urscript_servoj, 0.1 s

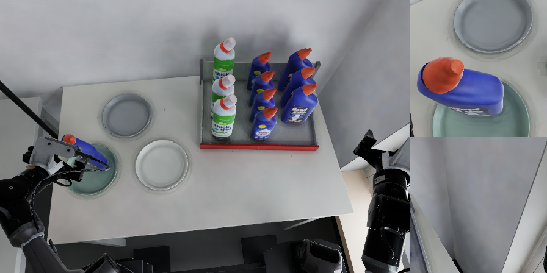R joints -24 48 -56 -12 41 12, 229 -431 345, 76 -46 -46, -52 -86 0, 93. L joints 37 67 -56 -47 60 78, 300 356 243, 68 -16 -72, -36 -92 -14, 93. Camera 18 12 974, 39 -3 -92, -8 -100 0
servoj([-0.4271, 0.8408, -0.9689, -0.2159, 0.7082, 0.2078]) # right
rq_move(2) # right
servoj([0.6432, 1.1739, -0.9694, -0.8161, 1.0421, 1.3625]) # left
rq_move(3) # left

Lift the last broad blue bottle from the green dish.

rq_move(0) # right
servoj([0.7307, 1.2598, -0.9452, -0.8968, 1.0842, 1.4009]) # left
rq_move(0) # left
